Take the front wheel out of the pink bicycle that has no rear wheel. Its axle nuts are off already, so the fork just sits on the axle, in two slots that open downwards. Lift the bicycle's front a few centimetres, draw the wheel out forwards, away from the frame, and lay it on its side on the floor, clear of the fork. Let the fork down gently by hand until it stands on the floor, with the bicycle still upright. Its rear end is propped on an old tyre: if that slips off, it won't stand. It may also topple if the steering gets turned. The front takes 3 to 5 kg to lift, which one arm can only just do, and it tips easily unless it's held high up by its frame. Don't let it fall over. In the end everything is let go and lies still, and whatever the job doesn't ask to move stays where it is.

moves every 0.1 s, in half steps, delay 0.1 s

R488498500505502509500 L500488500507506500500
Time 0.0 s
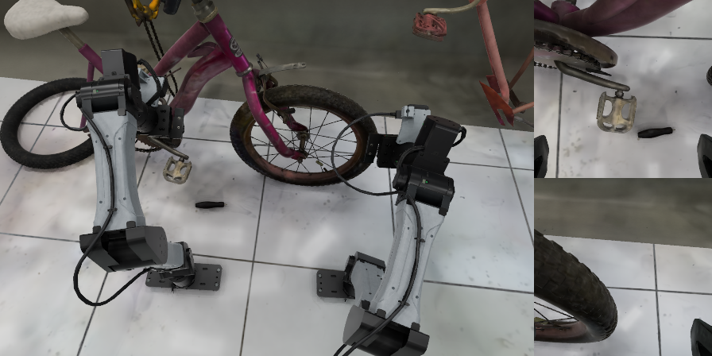C560 R572652361505555583600501493098 L437653372504589546600500492098

R477496497510504517500 L501474502513514499500
R464496498516506530500 L504456502525524499500
R450496497521508539500 L508436505536534498500
R441496498523508547500 L512422505543542498494
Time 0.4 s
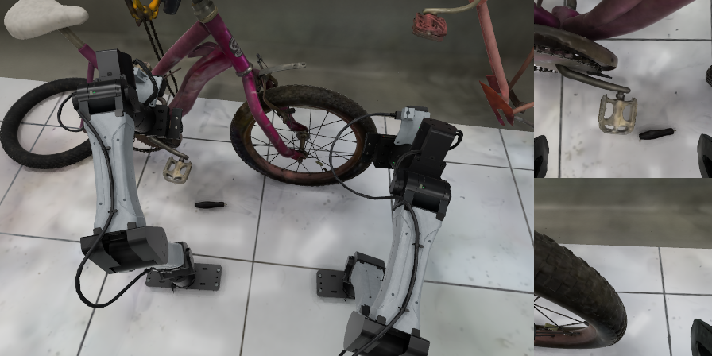C560 R568651361502549587599510492098 L436651373507586551599500487098

R443500499522512552500 L517418506546546499494
R448500498520514553500 L520412511550548498495
R454506501516516555500 L525408511553550499500
R460504503516520555494 L527406510553550499500
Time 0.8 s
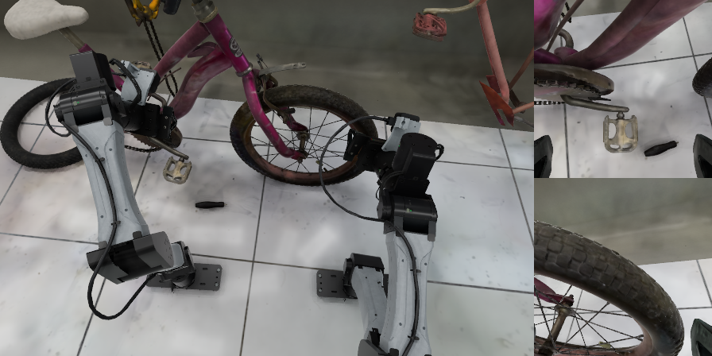C560 R556648361491533594594534497098 L435643374519575563596501471092

R463502503518520554494 L529406511554550501500
R467504503517522553500 L531406509554550501494
R472504503517524553500 L533408508554550501494
R474504506517526553500 L531408509555550502495
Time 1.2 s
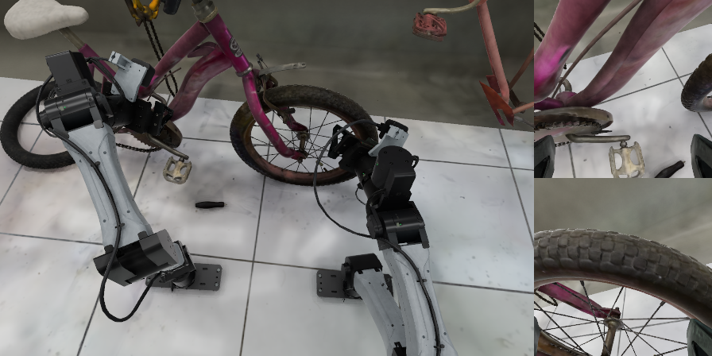C560 R547646361486520597584554501093 L437635375531563571590506456088

R478504506516526551500 L529412511554550501500
R481506507516528551500 L530416512554550501500
R482506508518528550500 L530418512554550501500
R482510513515528549500 L531418509554548501495
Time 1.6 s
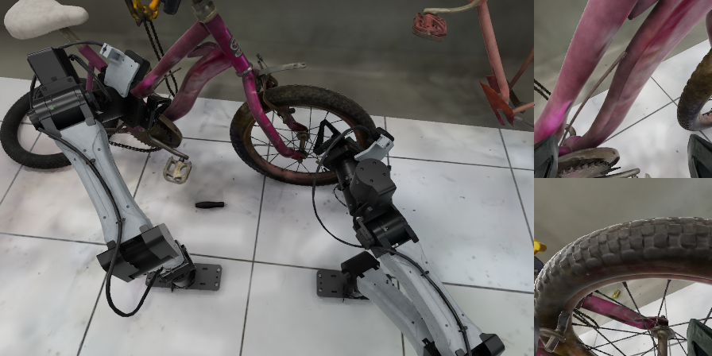C560 R537643361487499599564577509093 L440625378548545575578517440085

R481518518510526545500 L528418509554548501495
R477522520511524542495 L532420511554546501492
R475522521514522543495 L534422515556546500494
R472526523512520540500 L543426519553546499493
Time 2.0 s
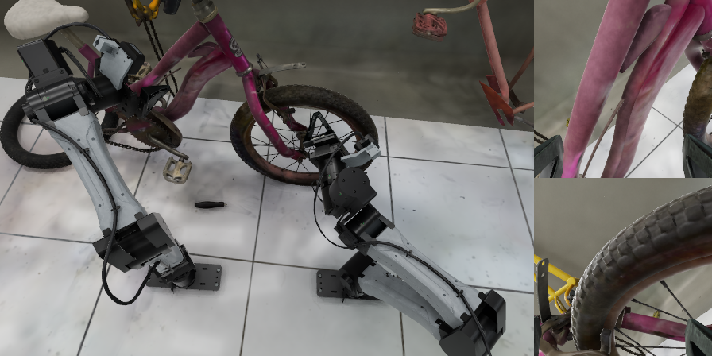C560 R531640364495485599544589516090 L442618381561530573567530432077

R470530524507518535500 L552434521546544496495
R482530517502514522500 L546454510529536494500
R487526513501512518500 L541472506514530489494
R487516510505510520500 L536478514513528490495
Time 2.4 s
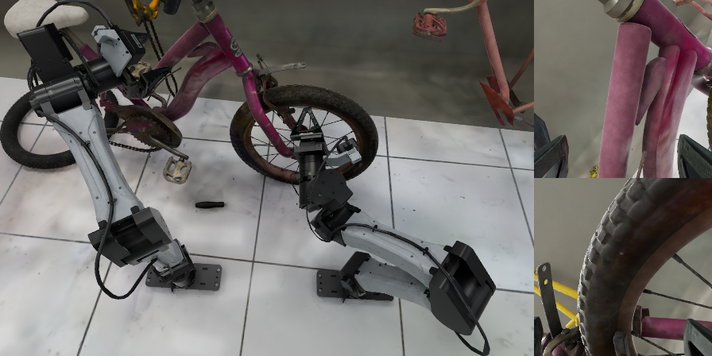C560 R525642368506477597526594521089 L447608386573513567553550432070

R483516510506508518500 L534482515511526491500
R484518512503506512500 L530490512504522491500
R486512508502506511500 L524494509502520492500
R487506505502504511500 L523494507500518493500
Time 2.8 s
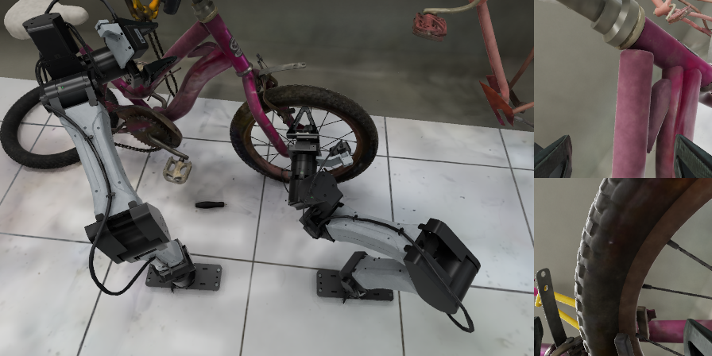C560 R523643370511474596519595524089 L450605389579507561548556432067

R487500505503504510500 L521496508501516495500
R489494504504504511500 L521496508503516494500
R485492506504502511500 L519496509504516495500
R489492504503502510500 L516500504496514493500
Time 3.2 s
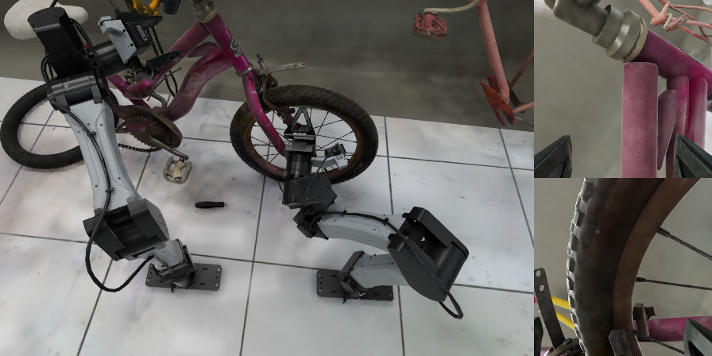C560 R522644371514472595515596526089 L452603391582503557545559433067

R492492502503502505500 L514502501494512494500
R494492501 L511502498496510498500
R494492501 L511504498497508499500
R493492500 L509502499499508498500
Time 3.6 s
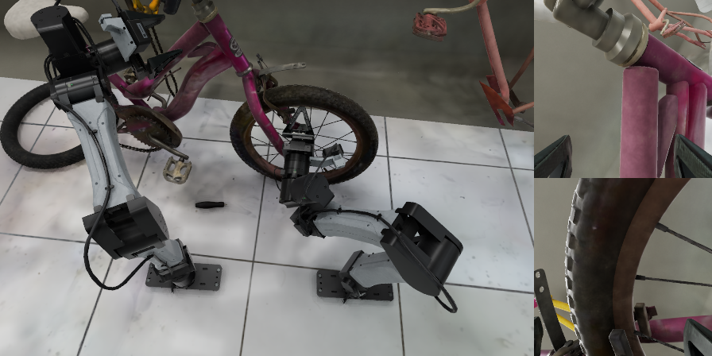C560 R521645372516472595513596526089 L453604392583503555545555430067

R495490499 L510496497504506500500
R496494500 L507496496
R498496501 L505504497
L502500496
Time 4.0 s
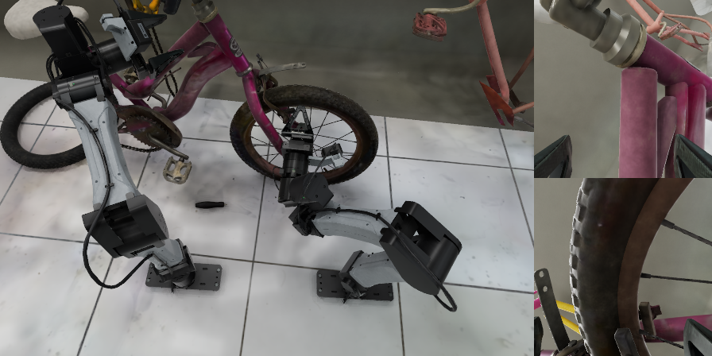C560 R520644371516471594512596527089 L454604392584502554543557430067

hold
hold
hold
hold
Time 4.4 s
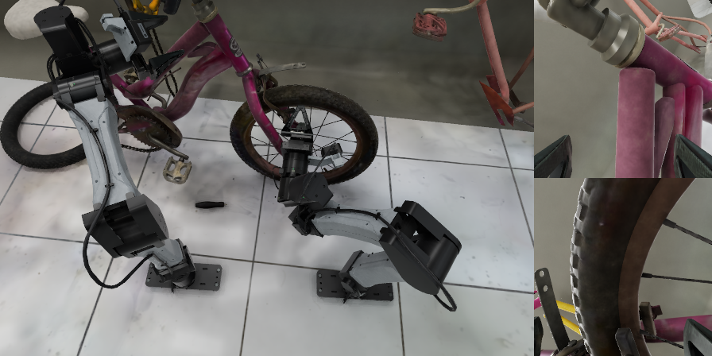C560 R520643372516471594512596527089 L454604392585502553543556429067

hold
hold
R497492511500498500495 L515498498499504503492
R497482523502498499495 L530498499498506501492
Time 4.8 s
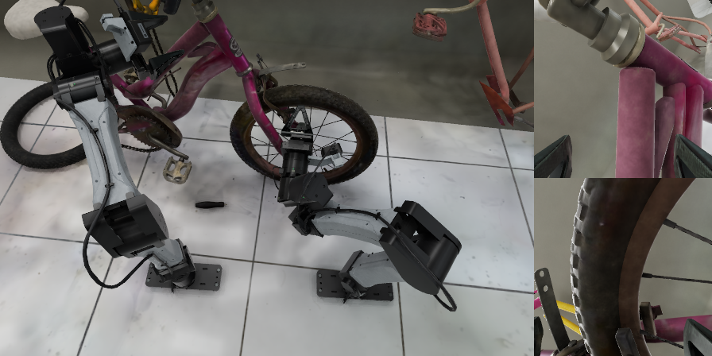C560 R520643372516471594512596527088 L454604392585502553543555428066

R498478532504498500495 L539490503503508505490
R499478538504498500500 L537486508505506504493
R499482542 L535486516506502506492
R499482542 L531490526505498504495
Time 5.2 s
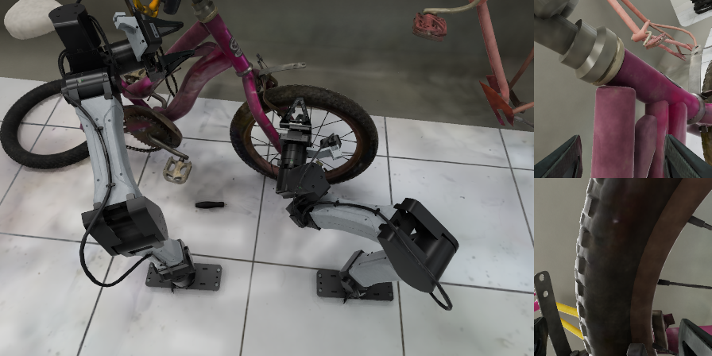C560 R520640377517471594514595527083 L462605390589503546537552423052

R504482542504494502495 L530492531505496504493
R503486540504494502495 L524494532505492504495
R502490531504494502500 L516494530504494502500
R499494526503494501500 L515496526
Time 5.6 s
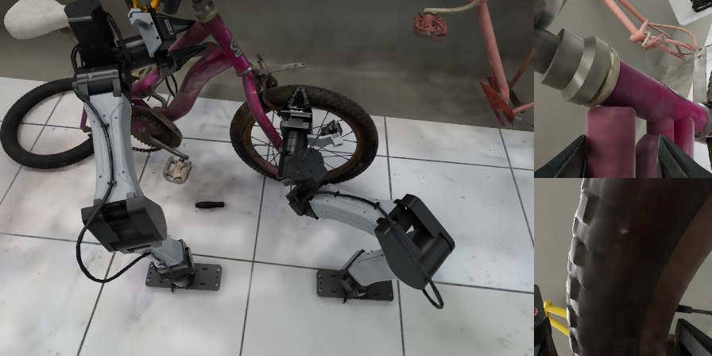C560 R521637382517470594513595528078 L467604393589504546537554425046

R501496525501494502500 L512496525
R502498520 L508494521
R503500512 L501494518
R501500509 L499492514
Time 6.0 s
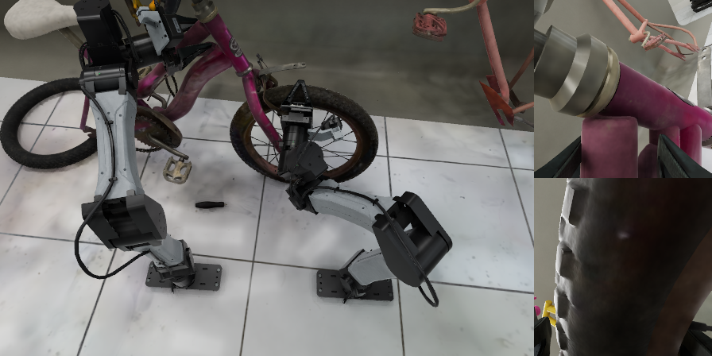C560 R521637385516470594513595528078 L469605394589504546536554424046

R502502508500496500460 L497492515503494501460
R502502508500496500460 L496492514503494501460
R503494505504496502460 L501498506497500499469
R502492503505496501460 L501498506497500499468
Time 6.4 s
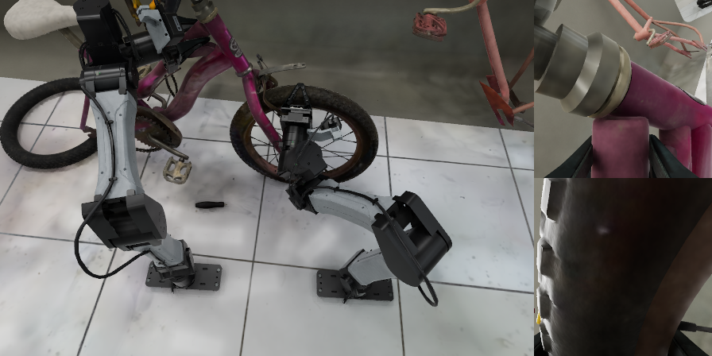C560 R521638385516472594514595526057 L469604395588504548538556426033

R502492503505496501460 L501498506497500499468
R502492503504496502490 L501496506
R502492503504496502490 L501496506
R502492503504496502490 L501496506
R502492503504496502490 L501498506
R502494503504496502490 L501498506
R501488502506494503490 L502490503500500500490
R501482502508494505490 L503482501503500501490
R500478500509494504490 L503478501505500501490
R502472499510492506490 L503476501505498501490
R502472499510492506490 L503476501505498501490
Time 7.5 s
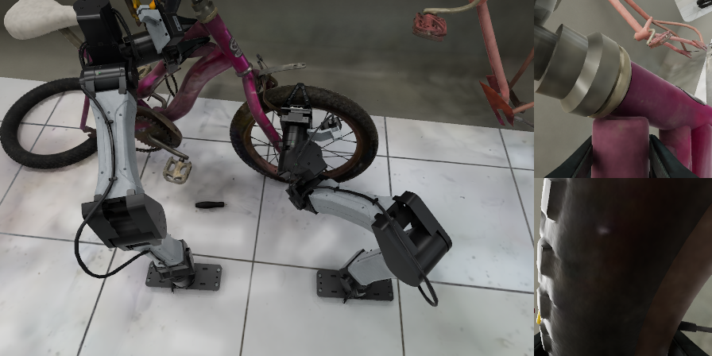C560 R521638385516472594514595526057 L469604395588504548538556426033

R502472499510494506490 L503476501505498501490
R501472497510494506490 L503476501505498501490
R502472499510494506490 L503476501505498501490
R502472499510494506490 L503476501505498501490
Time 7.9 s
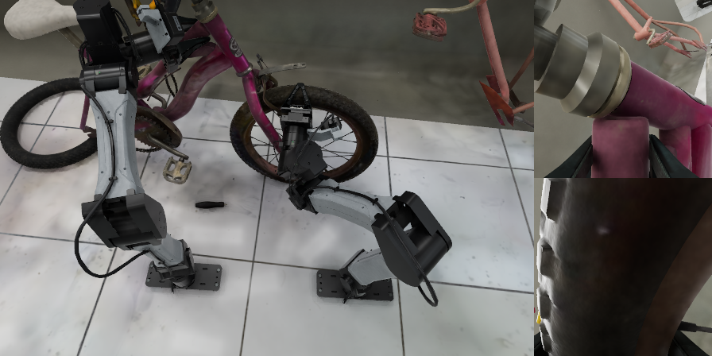C560 R521638385516472594514595526057 L469604396588504548538556426033

R501472497510494506490 L502478499507498500490
R501474497510494506490 L501478497506498499490
R500474496509494504490 L501478495
R500474496509494504490 L501480495
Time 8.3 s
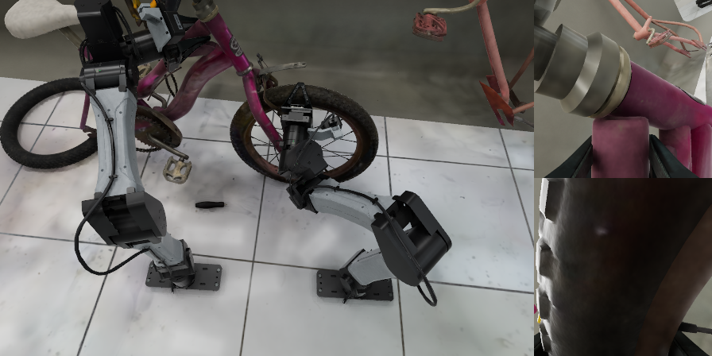C560 R521638386516471594514595527057 L469604396588504548537555426033

R499474494508496505490 L500480493
R499476494508496505490 L499480491
R499476494508496505490 L499480491
R499476494506496503490 L499480491
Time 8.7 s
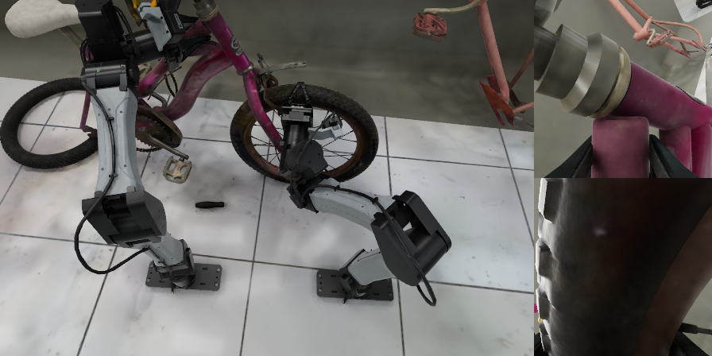C560 R521638386515471594514595527057 L469604397588504547537555426033

R499478494506496503490 L499482491
R497484495505496501490 L500482488505500501490
R496490498 L504482486505502501490
R495496499502498499490 L506482483507504500490
R495496499 L506482483507504500490
R495494499 L504482484507504500490
R495494499 L504482484507504500490
R495494499 L504482484507504500490
R495494499 L504482484505502501490
R495494499 L504482484505502501490
R495494499 L504482484507504500490
R496494500 L504482484507504500490
R496496500 L504482484507502500490
R496496500 L504484484505502501490
R496496500 L504484484505502501490
R496496500 L504484486507502500490
R496496500 L505484485507502500490
R496496500 L504484486505502501490
R493470492509494504490 L501480486507502500490
R491444484517490509490 L498476485510500501490
R491442484516490507490 L495474487507500500490
R491440484516490507490 L493472488507500500490
R489434486516490507490 L488470491509498499490
R489428486516490507490 L483466494508498498490
R489422486516490507490 L479464496506496499490
R489414486517492509490 L473462497505496497490
R493408483517492509490 L467458499505494497490
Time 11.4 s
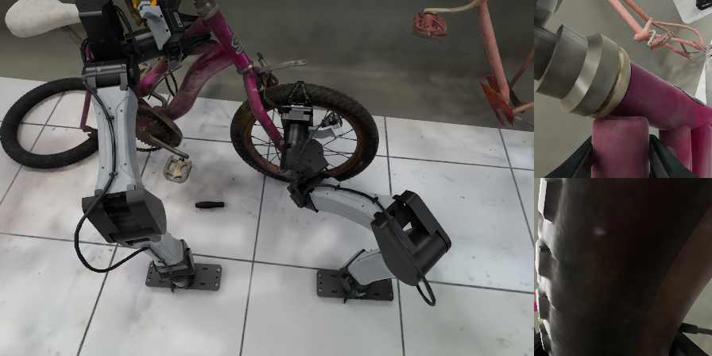C560 R521638387514471595514595527057 L469604397588504547538555425033

R492404482518492510490 L462456502504492495490
R492398479518492510490 L457452502504490495490
R493396476519492512490 L451452503504488495490
R495394475519492512490 L447452505504486495490
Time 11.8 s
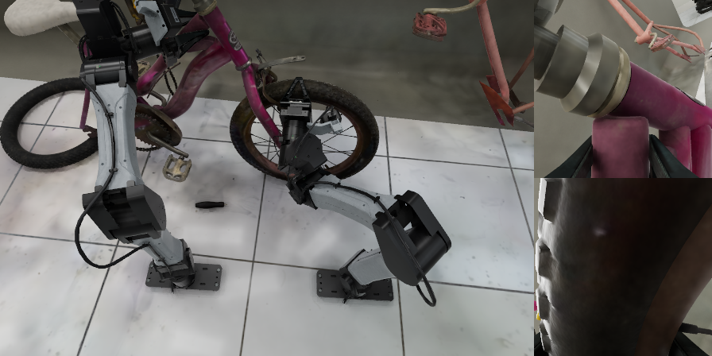C560 R520635388514471595516595526057 L468602399589502546538554425033

R495394473518492515490 L446454506504486495490
R495394473518492515490 L446454506504484495490
R498394469518494515490 L446454506504484495490
R500500500500500500490 L500500500500500500490
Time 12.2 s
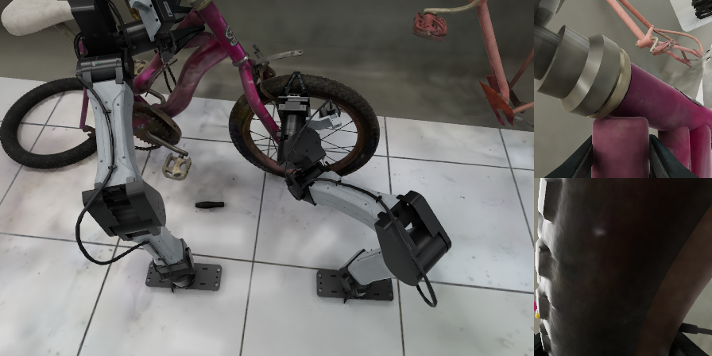C560 R519633389513472595517595525057 L466601399589501545538553424033

R500500500 L500500500
R501512497 L505506497
R499506494 L506510494
R498498492 L510512489
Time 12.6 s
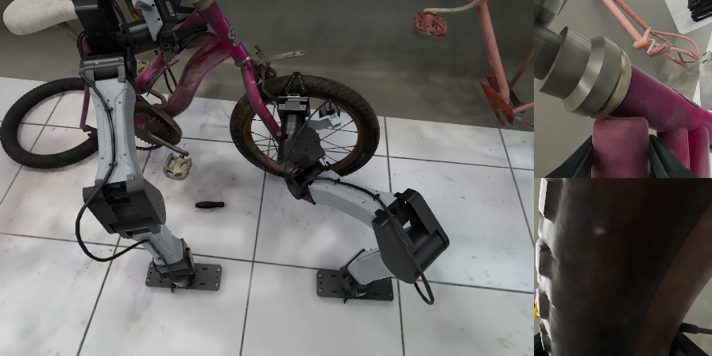C560 R519635390513472595518595525057 L468602400590501543536552422033

R497492490 L511516487503492501490
R500492488 L510516482503490501490
R503490485505498504490 L510516478503488501490
R503488482509498507490 L503510482500488500490
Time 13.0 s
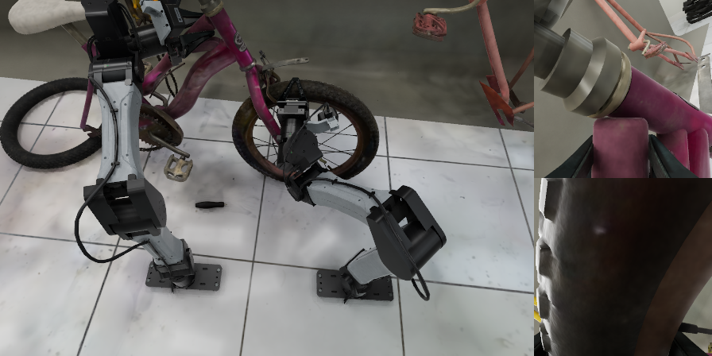C560 R519639391513475596520595522057 L471604400591500541535553422033

R504488484506498506490 L503508485500488500490
R504488486505498504490 L503508489498490501490
R502488487 L502508492498490501490
R502488487 L502508492498490501490
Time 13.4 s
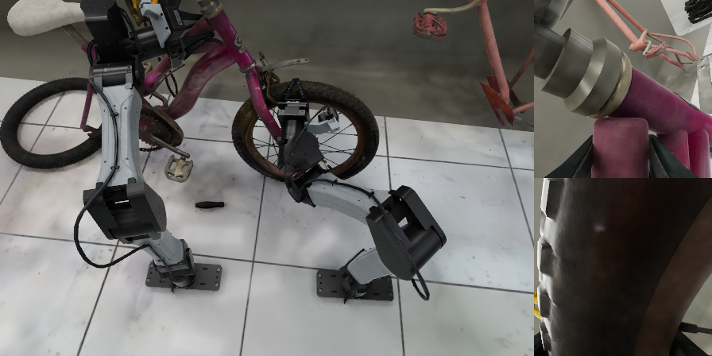C560 R519639390512474596519595524057 L471604399591500542536553423033

R502488487 L501506495498492501490
R502488487 L501502502500498500490
R502488487 L501498506500502500490
R502488487 L501500506
R503488489 L500498504
R504490491 L500498504
R504490491 L500498504
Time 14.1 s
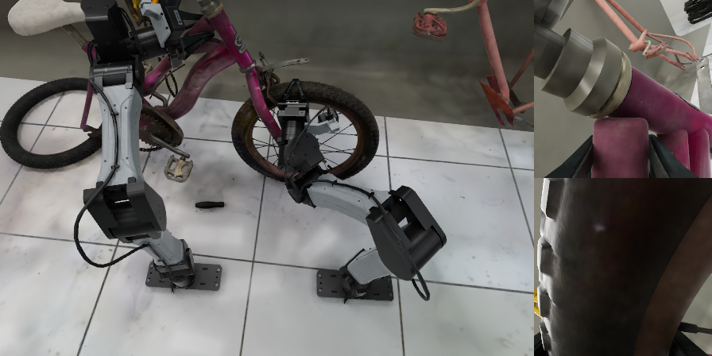C560 R519639390512473596519595525057 L471604399591500541535553423033

R505490492 L500498504
R506490494 L500498504
R503490494 L500498504
R504490495 L500498504
R506490494 L500498504
R504492495 L500498504
R502498499501500502490 L500498504
R500500500 L500498504
L500498504
L500498504
L500498504
L500498504
L500498504
L500498504
L500498504
L500498504
L500498504
R497498499500500500490 L500494500503498501490
R496494498502498499490 L498490497505500501490
R495492499 L498486492508500502490
R495492499 L497486490508500502490
R495492499 L498486492508498502490
R495492499 L498486492508498502490
R495492499 L498486492508498502490
R495492499 L498486492508498502490
R495492499 L498486492508500502490
R495492499 L498486492508500502490
R495492499 L498486492508498502490
R495492499 L498486492508498502490
R495492499 L498486492508498502490
R495492499 L498486492508500502490
R496492498 L498486492508500502490
R496492498 L498486492508498502490
R496492498 L498486492508498502490
R496492498 L498486492508498502490
R497480495505496501490 L494482490514496504490
R498466489509496504490 L490476487520494507490
R500448484513496506490 L486474485518494508490
R504432479519494509490 L483472480518494508490
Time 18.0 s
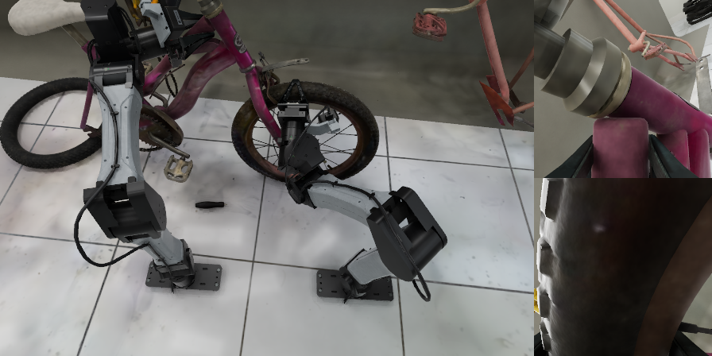C560 R519639390511473596519595525057 L471604399591500541535553423033

R505430476518494510490 L480468477518494508490
R505428476517496509490 L474466476520492507490
R505424476518496510490 L470462476520492507490
R505422476517496509490 L463460477517488506490
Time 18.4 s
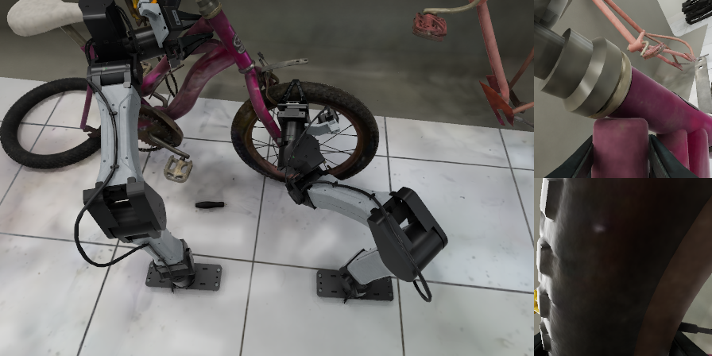C560 R518639389512472595518595525057 L470604398592500540534553422033

R504418479517496509490 L460458479517486506490
R505416481516496507490 L456456484519484505490
R503416485516496507490 L454454490519480505490
R502414487515496505490 L452454493518478503490
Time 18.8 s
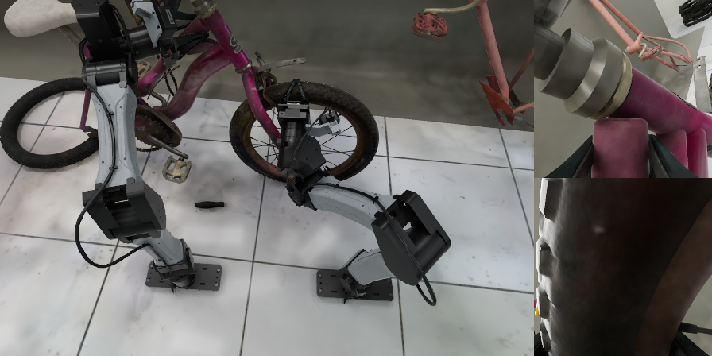C560 R519636387512472595516595526057 L468603397592500539533552421033

R503414489515498505490 L451452499518476503490
R504412491515498505490 L448452503518474503490
R502412492515498505490 L447452508518472503490
R503412494515498505490 L445452514517470502490
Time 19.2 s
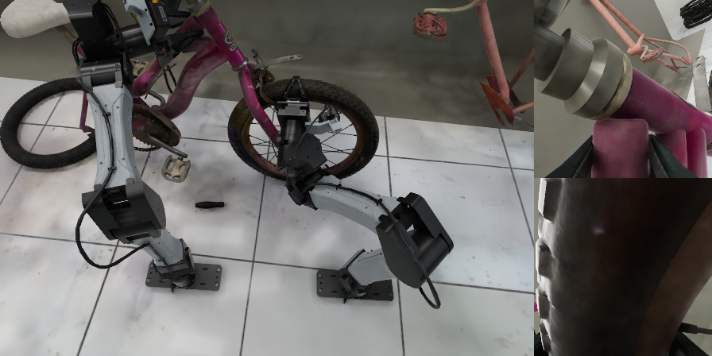C560 R518633386512471595516595527057 L466601396592499539534552421033

R503414494515498505490 L443452517517468502490
R505414492513498506490 L440452521517466502490
R505414492513498506490 L440452524516464500490
R507414491513498506490 L439452527518462499490
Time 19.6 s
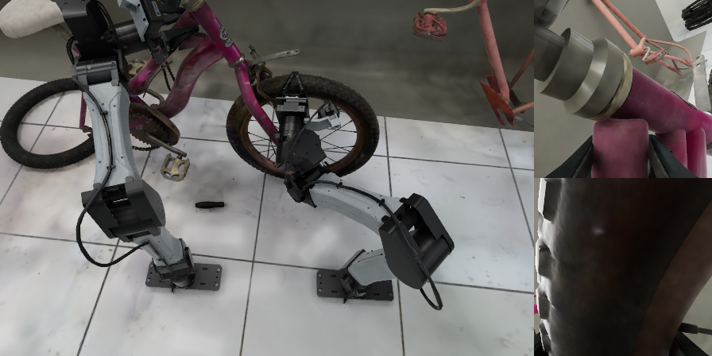C560 R517630387512471595517595527057 L464598396592498540535550421033

R509416492513498506490 L438452529518460499490
R509416492514498508490 L435452531518458499490
R511418491514498508490 L436452533517456497490
R511420491514498508490 L434452534519456496490
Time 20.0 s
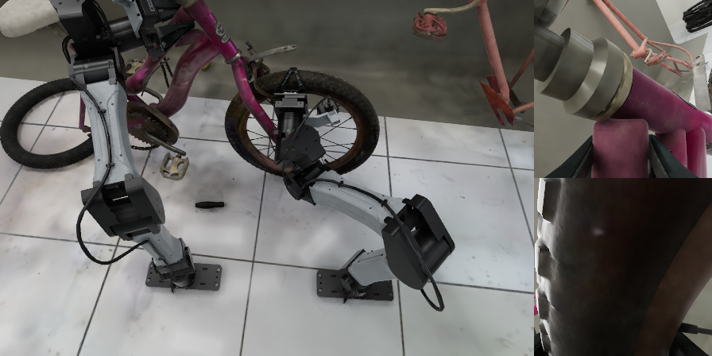C560 R516628387511471595517595527057 L462597397592498540536550421033

R513422490514498508490 L437454535519456496490
R513428490514500508490 L440458533518456499490
R511434491513500506490 L443460534518456499490
R512434493513500506490 L445460533521456499490
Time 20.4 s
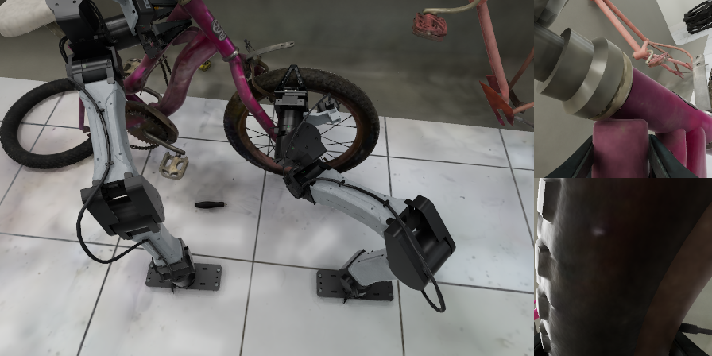C560 R516626387511471595516595527057 L461596397592497540536549421033

R512436493513500506490 L445460533520456498490
R512436493513500506490 L445460533520456498490
R512436493513500506490 L446462534518456499490
R511442491512500505490 L448464533518456499490
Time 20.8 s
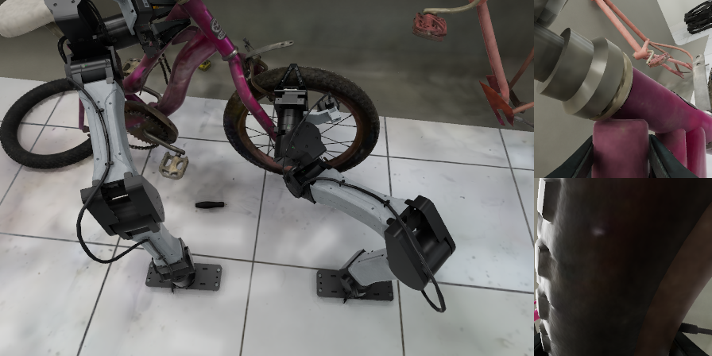C560 R516625387511471595516595527057 L460596397591497540536549421033

R511444491512500505490 L450464534521456499490
R511446491512500505490 L453466535520458498490
R512450493511500503490 L456468535518458499490
R511454491511500503490 L458470534518458499490
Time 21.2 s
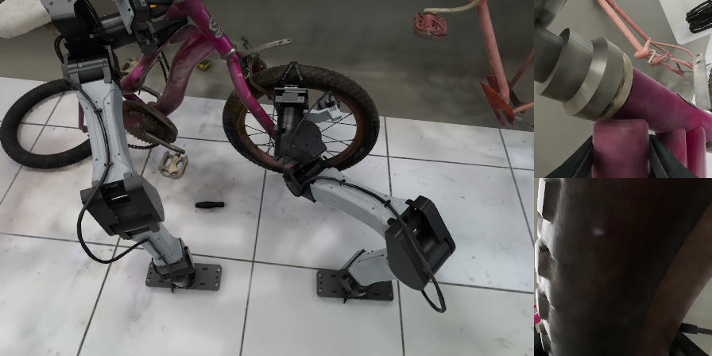C560 R516624387511470595515595528057 L459595397591497541537549421033

R509456492511500503490 L459472536518460499490
R510460494510500501490 L461474537518460499490
R510462494508500502490 L464476537518462499490
R510466494508500502490 L466478536517462497490
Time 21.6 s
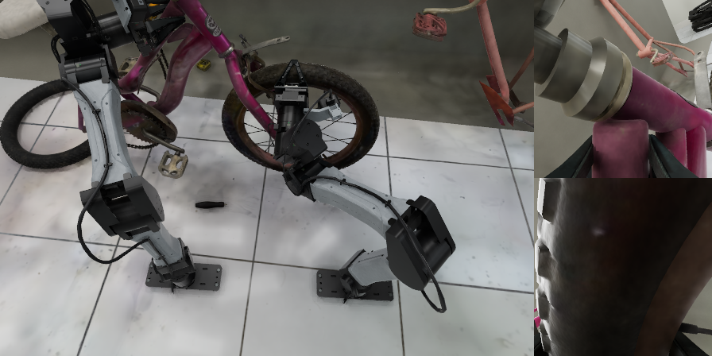C560 R516622387512469594514595529057 L458594396590497543539550422033

R510468494507500500490 L469480537515464498490
R510470494507500500490 L470482536515466498490
R510472494507500500490 L472482535515466498490
R510474494507500500490 L472484535515468498490
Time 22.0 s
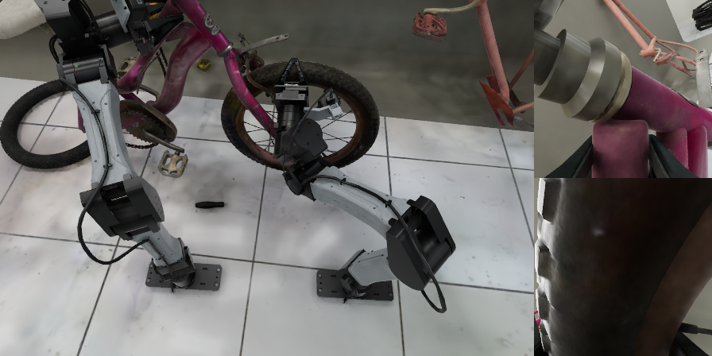C560 R516622387511469594514594530057 L458593397590497544540550423033

R510474494507500500490 L472484535515468498490
R510482494504502500490 L476480530515470498490
R510488494 L480476526518470499490
R510498497503504501490 L486472520519472500490
R510504497503506501490 L488468514522474501490
R510510497500506500490 L491466512522474501490
R509518499499508498490 L494466510522476501490
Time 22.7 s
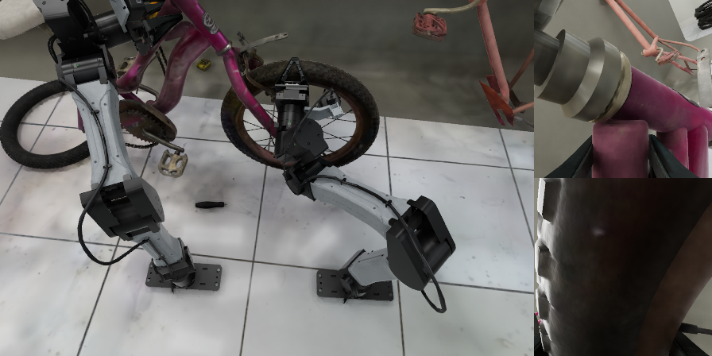C560 R516621386512467594512594532057 L457593396589496546541551424033

R505528501495508496490 L499468510522478501490
R506534503495508496490 L501468509522480501490
R505538504494508494490 L501468509522480501490
R503542505493508492490 L501470509520480502490
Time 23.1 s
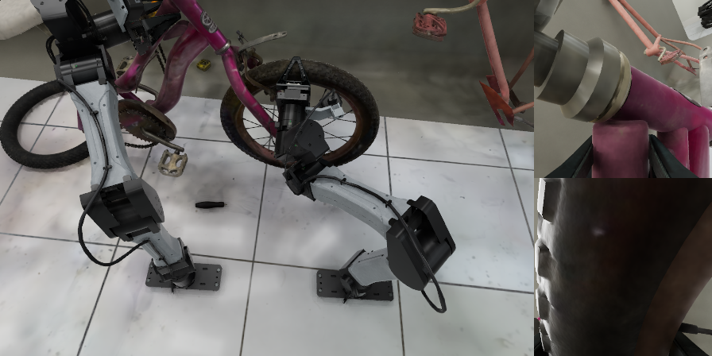C560 R517620386513466593511594533057 L456592396588496547542551425033

R501544506492508491490 L502470508520480502490
R500544507492506491490 L503472510520482502490
R498546508491506489490 L505472509520482502490
R496546509491506489490 L505472509520482502490
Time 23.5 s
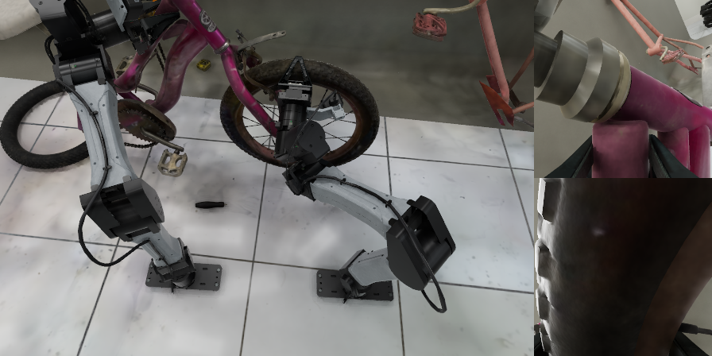C560 R518619385515465593509594534057 L456592397588496548543552426033

R496548509490506487490 L504474507517484502490
R493548511490504487490 L501476506514486501490
R493548511489504486490 L501476506514486501490
R493548511489504486490 L502476503514486501490
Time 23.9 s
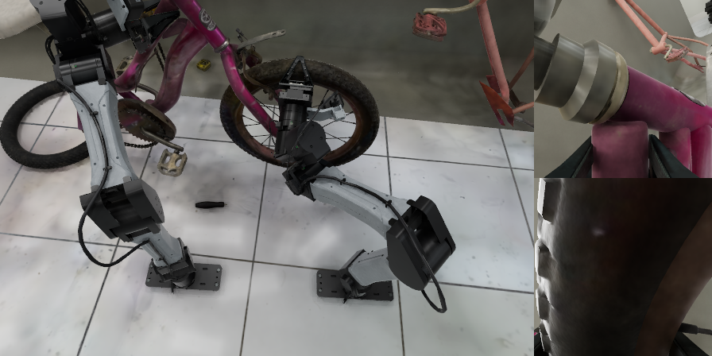C560 R518619385516465592508594534057 L456592397587495549544553427033

R493548511489504486490 L502478503514488501490
R493548511489504486490 L502478503514488501490
R483556515487504487490 L502478503514488501490
R473562518486504488490 L504478502514488501490
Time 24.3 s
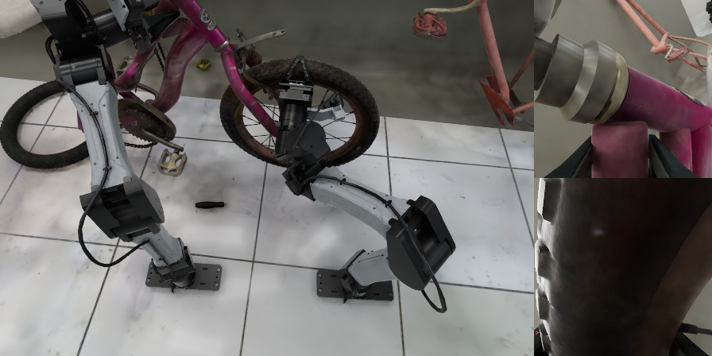C560 R518619385516465592509594534057 L456592397587495550544553428033

R478566518486504488490 L504478502514488501490
R484572516484502489490 L504478502514488501490
R490578518485500490490 L503478501514488501490
R495582515485500490490 L503478501514488501490
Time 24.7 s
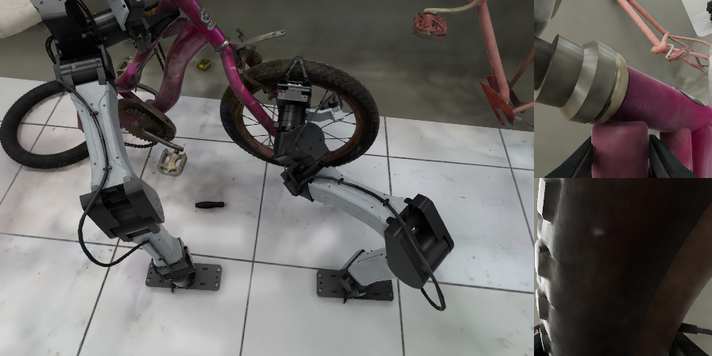C560 R518619384517464592510593535057 L456592398587495550545553428033

R497590515482500490490 L503478501514488501490
R497596515480498486490 L503478501514488501490
R499600514480498486490 L503476501514488501490
R501602513481498488490 L500474500514488501490
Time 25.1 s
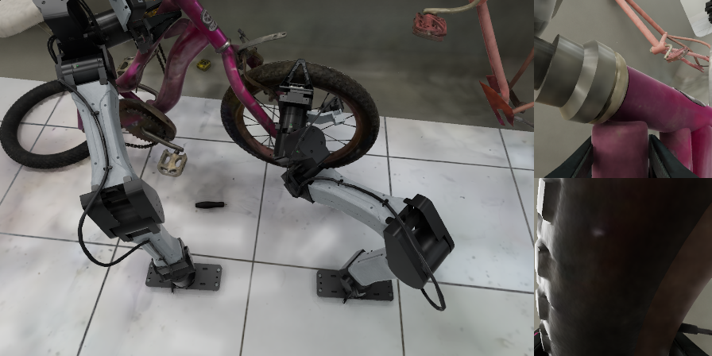C560 R519620384518464591508593535057 L457592398587496549544553427033

R499598514482498485490 L496472500514486501490
R498600517479498484490 L494470501514486501490
R498604520478498483490 L494470501514486501490
R500606519478498483490 L493468500514486501490
